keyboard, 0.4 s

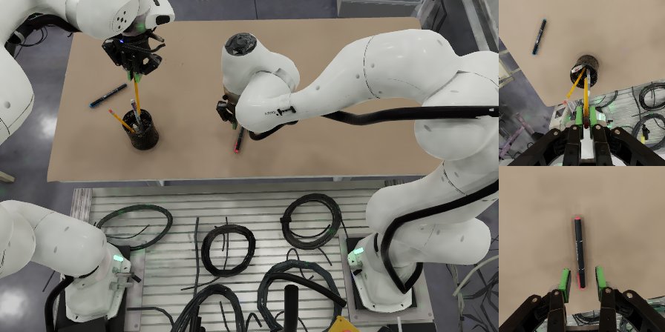R -6 995 582, 0 100 -1, 98 -1 -21, 32. L -259 765 582, -17 98 -5, 94 15 -31, 6. Camera 1049, 1 91 42, 100 -1 0

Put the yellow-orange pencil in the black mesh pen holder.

R> a1 w1 x1 L> d1 f39 x6
